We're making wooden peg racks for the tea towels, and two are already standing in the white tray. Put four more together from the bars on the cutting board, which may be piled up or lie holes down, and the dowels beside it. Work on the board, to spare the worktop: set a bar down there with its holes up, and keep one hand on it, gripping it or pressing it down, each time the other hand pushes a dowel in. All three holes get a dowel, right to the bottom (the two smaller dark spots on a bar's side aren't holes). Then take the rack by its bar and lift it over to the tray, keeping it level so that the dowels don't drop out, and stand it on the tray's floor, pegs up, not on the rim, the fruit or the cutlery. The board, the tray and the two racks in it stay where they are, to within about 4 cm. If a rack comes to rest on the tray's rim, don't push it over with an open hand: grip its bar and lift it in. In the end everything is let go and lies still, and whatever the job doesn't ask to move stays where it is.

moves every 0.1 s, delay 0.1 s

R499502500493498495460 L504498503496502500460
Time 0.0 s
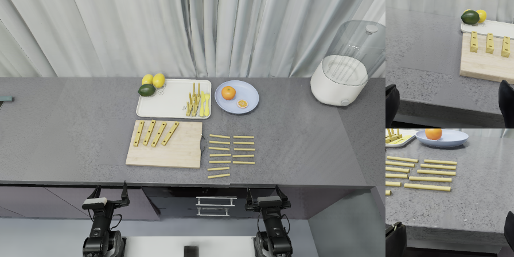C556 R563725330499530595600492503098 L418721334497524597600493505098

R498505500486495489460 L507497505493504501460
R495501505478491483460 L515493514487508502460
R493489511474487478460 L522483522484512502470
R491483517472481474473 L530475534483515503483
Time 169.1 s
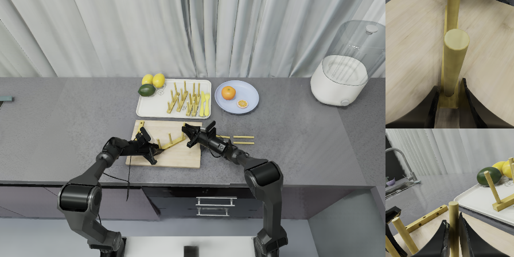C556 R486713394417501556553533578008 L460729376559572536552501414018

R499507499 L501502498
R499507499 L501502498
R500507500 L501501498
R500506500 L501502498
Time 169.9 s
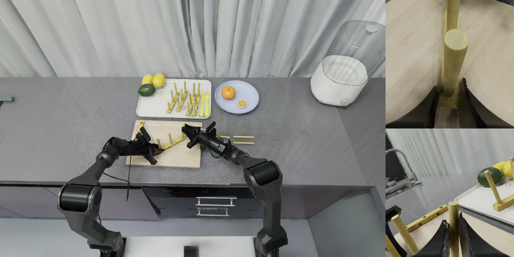C556 R485713394417500556553532579008 L460729376559572536552501414018

R501505501 L501502498
R502505503 L501502498
R503505504 L501502498
R504504506 L501502498
R505504507 L501502498
R505504507 L501502498
R505504507 L501502498
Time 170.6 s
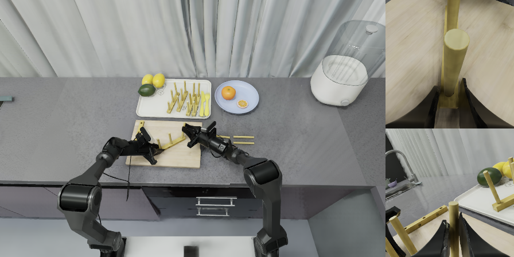C556 R486713395417499555552533579008 L460729376559572536552501414018

R504504506500500497493 L501502498
R503504505502500497493 L501502498
R503503504503501496493 L501502498
R502503503504501495493 L501502499
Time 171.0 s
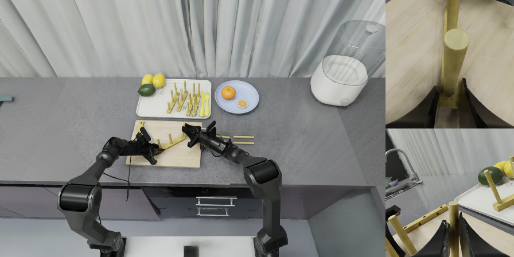C556 R486714395416499554551533579008 L460729376559572536551501414018

R502502502506501494493 L501502499
R501501501507502494493 L501502499
R500502500508502493493 L501502498
R499502500508502493493 L501501498
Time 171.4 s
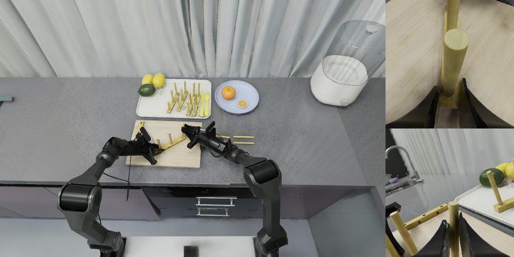C556 R485714394416499554551527581008 L460729376559572536552501414018

R499503499507502493493 L501502499
R499503499507502493493 L501502498
R498504498508502493493 L501502498
R498504497508502493493 L501502498
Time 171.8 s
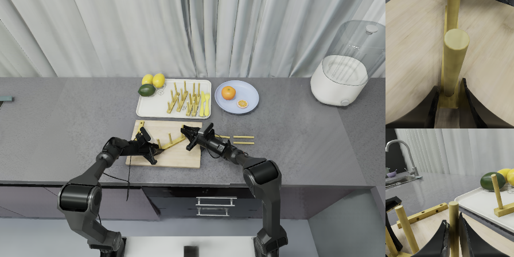C556 R484714393415499553552517583008 L460729376559572536552500415018

R498504497508502493493 L501502498
R498505497507501493493 L501502498
R498505497507501493493 L501502498
R497505496506501493493 L501502498
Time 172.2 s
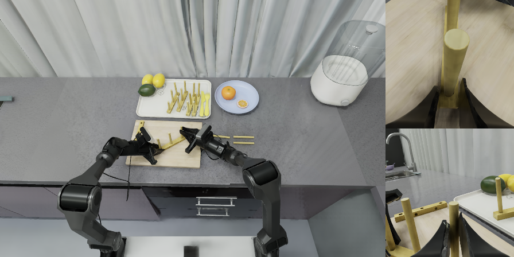C556 R483714392415499553553505585008 L460729376559572536552500415018

R499504498504501495493 L501502498
R500502499501501497493 L501502498
R500502500 L501502498
R500503501 L501502498
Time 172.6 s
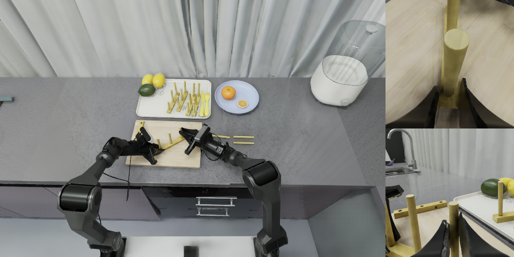C556 R483714391415499553553500585008 L460729376559572536552500415018

R500503501 L501502498
R501503501 L501502498
R501502501 L501502498
R501502501 L501502498
R501502501 L501502498
R501502500 L501502498
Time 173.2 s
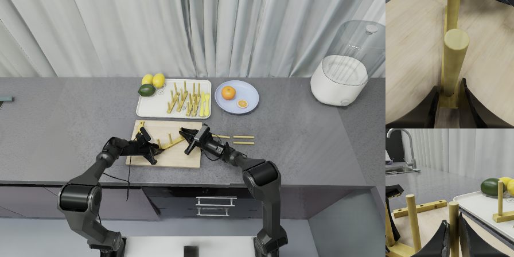C556 R483714391416500553553500584008 L460729376559572536552500414018

R500502500 L501502498
R500502500 L501502498
R500502500 L501502498
L501502498
L501502498
L501502498
L501502498
L501501498
L501502498
R500501500500500500527 L501502498
R500501500500500500527 L501502498
